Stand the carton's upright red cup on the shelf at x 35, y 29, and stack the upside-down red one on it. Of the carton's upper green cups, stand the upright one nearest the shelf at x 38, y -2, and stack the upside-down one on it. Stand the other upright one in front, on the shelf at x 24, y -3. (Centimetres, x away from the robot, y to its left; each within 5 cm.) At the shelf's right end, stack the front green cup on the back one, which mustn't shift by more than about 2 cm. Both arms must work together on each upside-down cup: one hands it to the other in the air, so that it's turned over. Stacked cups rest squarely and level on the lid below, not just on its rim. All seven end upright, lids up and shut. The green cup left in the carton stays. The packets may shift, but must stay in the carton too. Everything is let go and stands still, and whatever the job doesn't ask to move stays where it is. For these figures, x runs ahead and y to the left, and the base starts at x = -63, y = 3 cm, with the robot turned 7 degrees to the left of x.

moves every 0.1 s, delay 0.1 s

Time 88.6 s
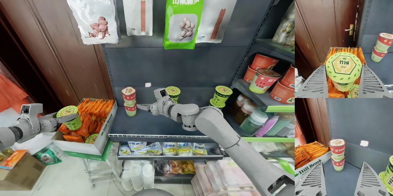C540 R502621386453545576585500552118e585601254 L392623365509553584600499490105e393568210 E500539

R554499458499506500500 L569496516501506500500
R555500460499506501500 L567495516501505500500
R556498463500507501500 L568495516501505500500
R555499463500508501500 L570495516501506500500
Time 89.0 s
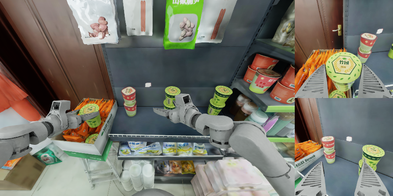C540 R530617371463544582591498542118e596598230 L424624370516554583598499481105e396576218 E500539

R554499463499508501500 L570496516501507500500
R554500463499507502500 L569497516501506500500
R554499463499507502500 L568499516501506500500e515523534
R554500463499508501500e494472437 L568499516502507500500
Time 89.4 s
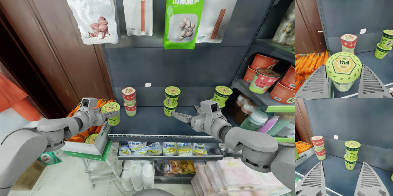C540 R551614360472543586595498532118e601590210 L450625374523554581596499473105e399583228 E500539

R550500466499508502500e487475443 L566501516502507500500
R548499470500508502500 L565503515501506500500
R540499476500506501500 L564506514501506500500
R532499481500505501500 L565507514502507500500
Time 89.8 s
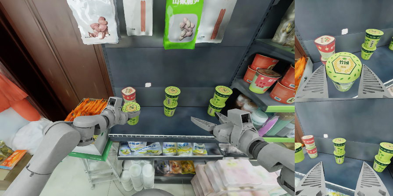C540 R572613348481542589598499522118e598580190 L479629377532554578593499463105e406591242 E500539

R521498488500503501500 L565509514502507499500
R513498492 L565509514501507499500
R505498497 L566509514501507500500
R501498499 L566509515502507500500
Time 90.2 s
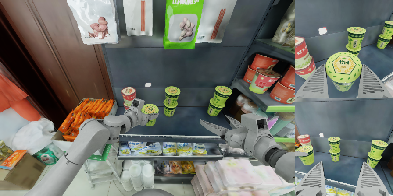C540 R580613343484543589598499518118e596576183 L507635379541554574588499452105e416595256 E500539

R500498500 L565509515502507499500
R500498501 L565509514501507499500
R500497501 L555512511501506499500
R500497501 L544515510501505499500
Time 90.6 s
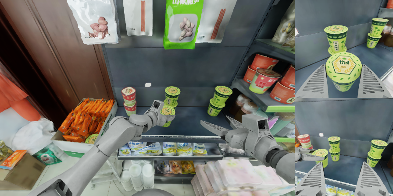C540 R580613343484543589598499518118e596575183 L533642381548554569582499443105e428597268 E500539

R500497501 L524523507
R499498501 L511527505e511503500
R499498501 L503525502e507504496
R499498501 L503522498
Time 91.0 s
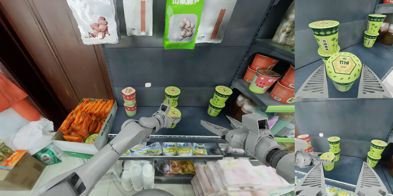C540 R580613343484543589598499518118e596575183 L542651384550553568581500441105e434597273 E500539

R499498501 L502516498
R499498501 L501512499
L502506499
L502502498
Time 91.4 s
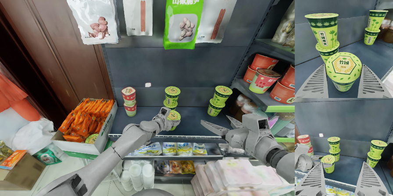C540 R580612343484543589598499518118e596575183 L542656384550553568581499441105e435597272 E500539

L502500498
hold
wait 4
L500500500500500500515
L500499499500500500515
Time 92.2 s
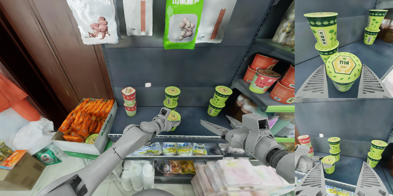C540 R580612343484542589598500518118e595575183 L543657384550553568581499441109e435597272 E500539

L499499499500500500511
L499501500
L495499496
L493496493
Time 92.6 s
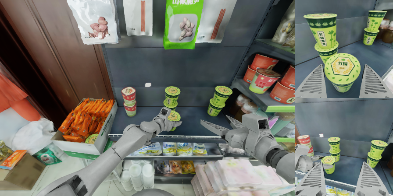C540 R580612343484542589598500518118e595575183 L543656383551552568580499440118e434598271 E500539

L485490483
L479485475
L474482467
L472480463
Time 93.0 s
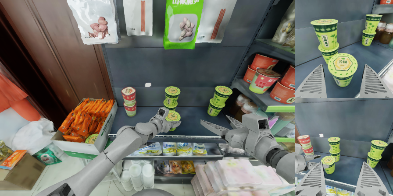C540 R580612343484542589598500518118e595575183 L538649376551552569580499441118e429598265 E500539

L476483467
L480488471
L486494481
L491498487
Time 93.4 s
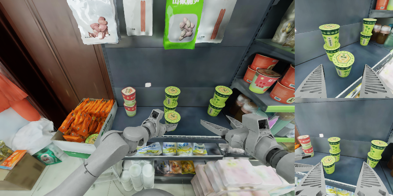C540 R580612343484542589598500518118e595575183 L530641366551552569580499441118e420598256 E500539

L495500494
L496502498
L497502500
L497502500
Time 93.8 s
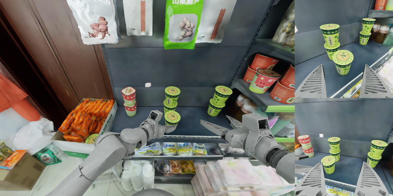C540 R580612343484542589598500518118e595575183 L528640363551552568580499440118e419597254 E500539

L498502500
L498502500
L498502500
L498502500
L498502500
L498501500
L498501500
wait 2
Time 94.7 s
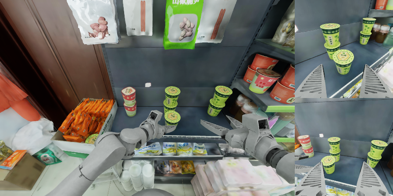C540 R580612343484542589598500518118e595575183 L528641363551553568580499441118e419597254 E500539

hold
hold
hold
hold
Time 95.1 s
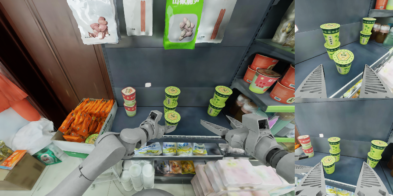C540 R580612343484542589598500518118e595575183 L528641363551553568580499441118e419597254 E500539

hold
hold
hold
hold
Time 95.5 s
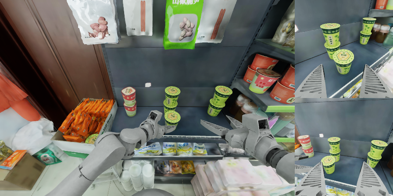C540 R580612343484542589598500518118e595575183 L528641363551553568581499441118e419597254 E500539

hold
hold
hold
